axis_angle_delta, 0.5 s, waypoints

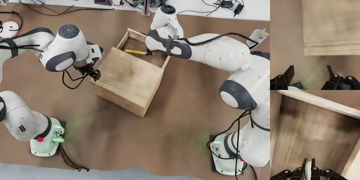R 483 -25 194, 0 18 -98, -100 7 2, 13. L 244 262 293, 1 0 -100, -37 -93 0, 70. Camera -174 1 1164, 39 3 -92, 9 -100 1

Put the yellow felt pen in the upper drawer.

right position: 2.9 1.6 -4.1; rotation: 0.26 -0.23 -0.94 2.6; gripper: 0.0
left rotation: 0.84 0.37 -0.40 0.1; gripper: 7.0
